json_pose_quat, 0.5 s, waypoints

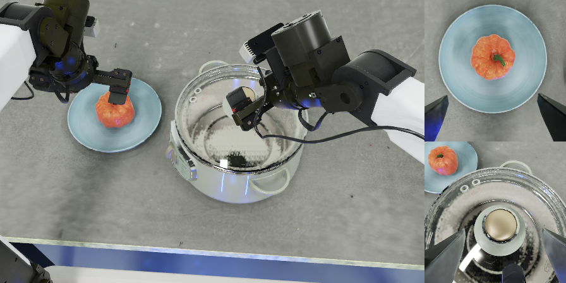R 318 -30 219, 51 43 -75, 65 -76 0, 75. L 354 253 149, 33 -4 -94, -14 -99 -1, 87. Camera -114 14 753, 53 3 -85, 6 -100 1
{"right": {"position": [0.318, -0.030, 0.219], "rotation": [0.121, -0.877, -0.325, -0.333], "gripper": 0.075}, "left": {"position": [0.354, 0.253, 0.149], "rotation": [0.008, 0.984, -0.071, 0.166], "gripper": 0.087}}

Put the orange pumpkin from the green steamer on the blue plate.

{"right": {"position": [0.289, -0.053, 0.267], "rotation": [0.119, -0.878, -0.324, -0.332], "gripper": 0.088}, "left": {"gripper": 0.088}}
